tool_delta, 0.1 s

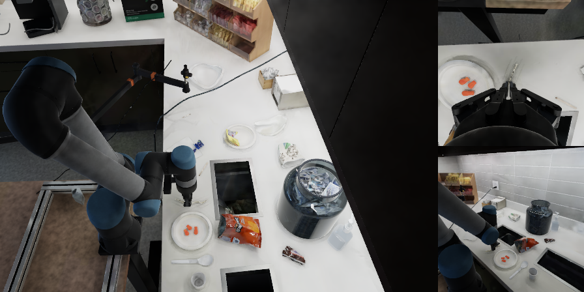R -109 1099 628, -1 100 0, -5 0 100, 4. Camera 1128, 1 77 64, 100 -1 0

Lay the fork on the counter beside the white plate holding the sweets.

R499500497500499500524
